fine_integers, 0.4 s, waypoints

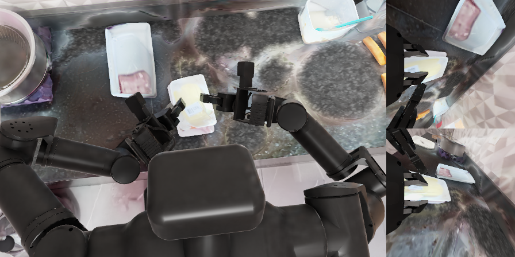R 387 -70 74, 43 60 -68, 11 -78 -61, 40. L 371 40 75, 67 -41 -62, 9 -78 62, 41. Camera 100 11 1014, 19 -2 -98, -10 -99 0
38677,-7017,7431,-23987,512,-5887,3996,37121,3955,7503,23635,4196,8678,4098

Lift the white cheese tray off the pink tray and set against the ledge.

38852,-6796,5307,-24051,572,-5689,4007,37193,3853,5315,23678,4217,8829,3966
